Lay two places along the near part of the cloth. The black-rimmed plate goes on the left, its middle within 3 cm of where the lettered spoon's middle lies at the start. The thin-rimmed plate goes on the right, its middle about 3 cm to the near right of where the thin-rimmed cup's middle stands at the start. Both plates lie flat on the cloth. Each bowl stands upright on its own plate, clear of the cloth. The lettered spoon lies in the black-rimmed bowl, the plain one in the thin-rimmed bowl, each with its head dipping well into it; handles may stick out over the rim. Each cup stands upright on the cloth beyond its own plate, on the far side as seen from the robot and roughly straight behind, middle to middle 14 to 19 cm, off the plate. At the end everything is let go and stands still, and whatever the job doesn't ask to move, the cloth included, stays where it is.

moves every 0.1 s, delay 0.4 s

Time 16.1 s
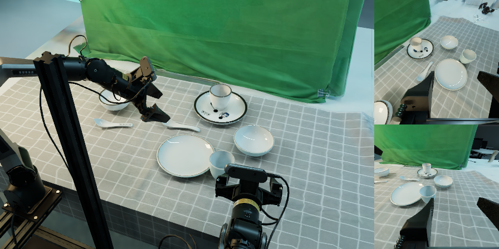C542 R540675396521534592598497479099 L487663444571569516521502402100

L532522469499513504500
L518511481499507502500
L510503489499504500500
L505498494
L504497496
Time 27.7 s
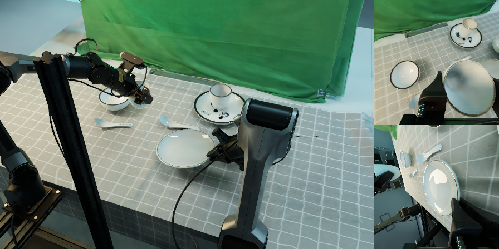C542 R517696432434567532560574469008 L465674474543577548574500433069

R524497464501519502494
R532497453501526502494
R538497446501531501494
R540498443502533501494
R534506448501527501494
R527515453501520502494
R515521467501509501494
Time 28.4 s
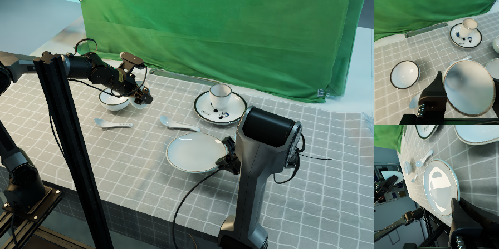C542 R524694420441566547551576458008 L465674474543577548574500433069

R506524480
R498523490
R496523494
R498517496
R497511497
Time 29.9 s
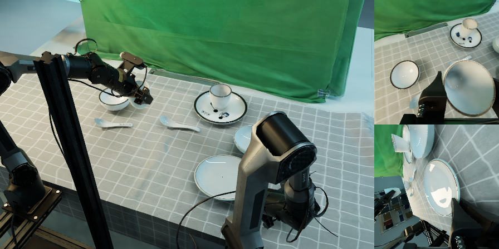C542 R538703401458564565535577447008 L465674474543577548574500433069

R504492493500500500521
R509484486500500500521
R517477490498496499515
R523474497497493497500
R531475513491492494500
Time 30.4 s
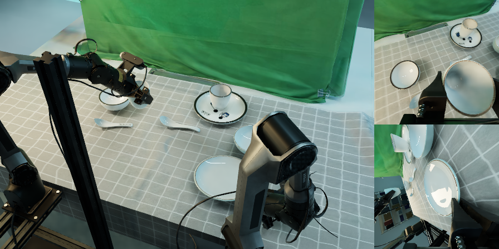C542 R538703400459564565534577446010 L465674474543577548574500433069

R535477527486491492500
R535482536481494491500
R534487540478497491500
R532494541478501491500
R532498542479503489500
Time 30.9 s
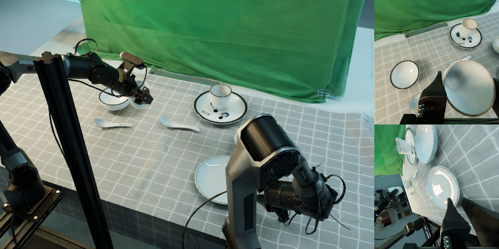C542 R546695400457568559540574445027 L465674474543577548574500433069

R526496551484507486500
R522492560488509484505
R515489556494509485505
R511489548498509487500
R508492530500506491500
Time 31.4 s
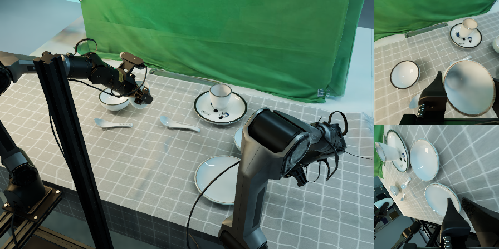C542 R558690416461585535550552430027 L465674474543577548574500433069

R508495517501504494500
R507496510502503496500
R507497508503502496500
R507496508503502496500
R507496508503502496500
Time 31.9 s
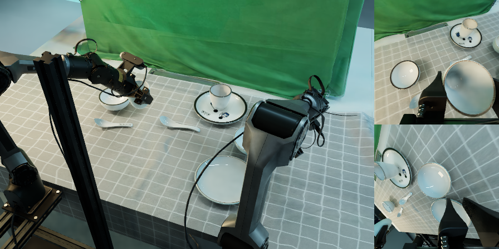C542 R560688433475592528550538422031 L465674474543577548574500433069

R505497506502501497500
R504497504
R502498502
hold
hold
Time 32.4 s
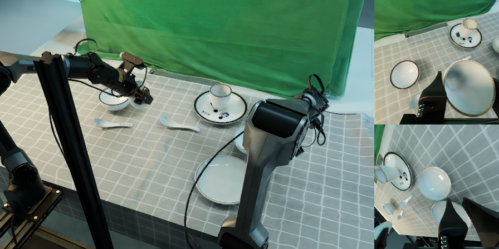C542 R561687434477593530550537422031 L465674474543577548574500433069

hold
R499509503
R498517506
R497529510500501500500
R494537511
R492539511
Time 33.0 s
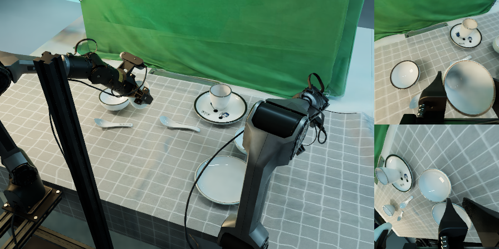C542 R562687435479593531550537422031 L465674474543577548574500433069

R490539511
R493526506
R495514502
R496506499
R497503498
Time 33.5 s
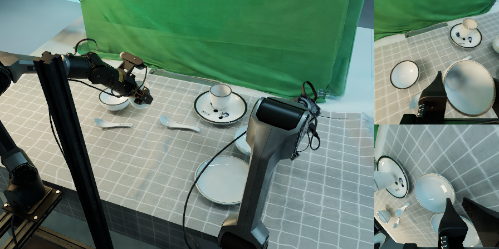C542 R561698440480593531550537421031 L465674474543577548574500433069

R497504497
R497504497
R497503498500500501469
R498502499500500501469
R499501499500500500482
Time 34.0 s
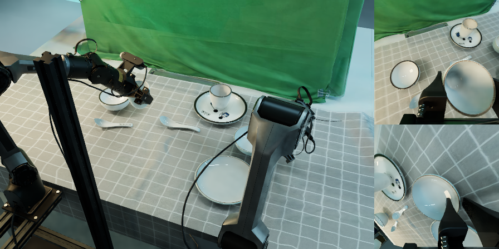C542 R560702441480593531550537422031 L465674474543577548574500433069

hold
hold
hold
R500490500
R500480500
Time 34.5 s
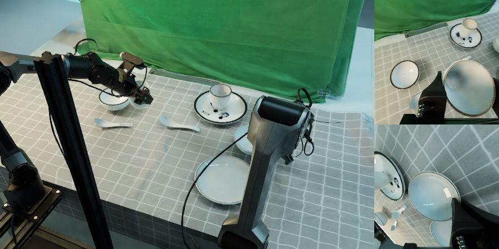C542 R559703441479593531550537422005 L465674474543577548574500433069

R500471500
R500463501
R501471501
R501481501
R501489500
R501491501
R501491501
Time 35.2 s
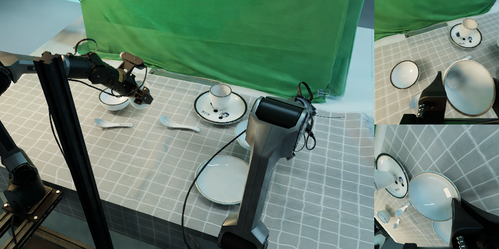C542 R559697441479593531550537422005 L465674474543577548574500433069

R501491501
R501493501
R501496501
R501498500
hold
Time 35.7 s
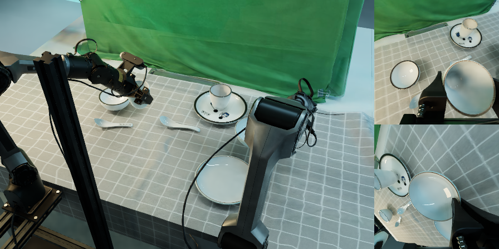C542 R559695441479593531550537422005 L465674474543577548574500433069

hold
hold
hold
R494499491500496500496
R488498482500491500496
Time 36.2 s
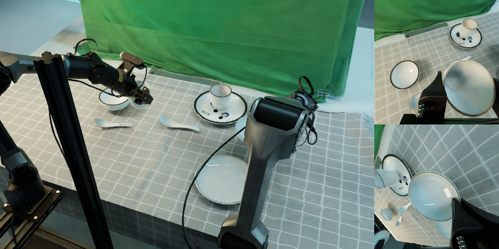C542 R559694441480593531550537422005 L465674474543577548574500433069

R477498465499482500496
R468498452498475500496
R461499443498469500496
R457500438498467500496
R462509445499472500496
R468518453498478500496
R479524470499487501496
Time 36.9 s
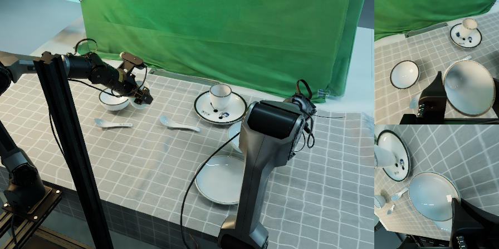C542 R553691430475593527564537433005 L465674474543577548574500433069

R488525483499493501496
R494523494
R497522499
R497517500
R497512499
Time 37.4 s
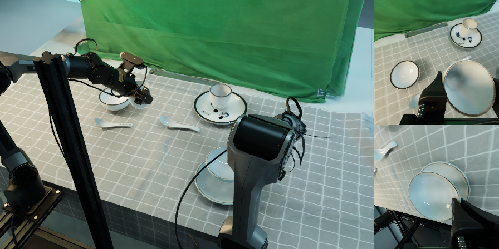C542 R540695411468593516581536454005 L465674474543577548574500433069

R497508499
R496507498
R496507498
R496507498
R497506498
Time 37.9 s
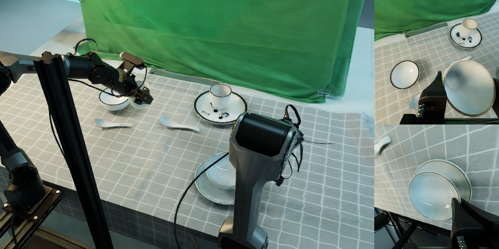C542 R540699411469593517582536456005 L465674474543577548574500433069

R498503499
hold
hold
hold
hold
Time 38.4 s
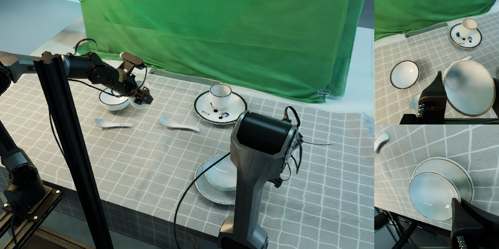C542 R540701410467593516582536456005 L465674474543577548574500433069

R503490498500500499524 L512500497500502500490
R507479496500500499524 L524500494500505500490
R518473502502501495517 L545498490500509500490
R527472508504501492500 L561494485500513499490
R545475521507503484500 L572493481500515499490
R557478532510505477500 L577494479501516500490
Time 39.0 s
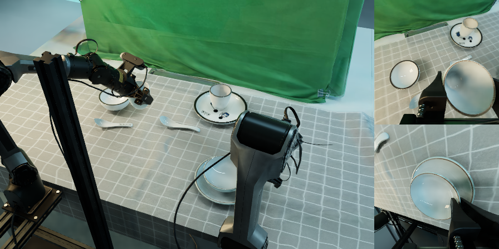C542 R539700410467593516582536456018 L466674474543577547574500433069

R568478540512508472500 L580495477500517500490
R574479544513510470500 L580496477500517500490
R570476544513509472500 L579495476500518500490
R563472543514508474500 L579495475500518500490
R550472537513506479500 L577499475500517500490
